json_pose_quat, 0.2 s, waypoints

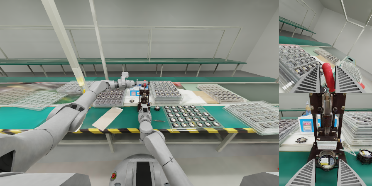R 473 -19 65, 93 -3 -37, -3 -100 1, 53. L 582 -25 298, 38 -92 -8, -80 -37 47, 35. Base. Camera -121 25 597, 86 0 -50, 0 -100 0
{"right": {"position": [0.473, -0.019, 0.065], "rotation": [0.011, 0.826, -0.009, 0.563], "gripper": 0.053}, "left": {"position": [0.582, -0.025, 0.298], "rotation": [0.501, 0.692, -0.250, 0.454], "gripper": 0.035}, "base": [0.000, 0.000, 0.000]}

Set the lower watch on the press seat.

{"right": {"position": [0.501, -0.021, 0.055], "gripper": 0.042}, "left": {"rotation": [0.502, 0.692, -0.250, 0.454]}}
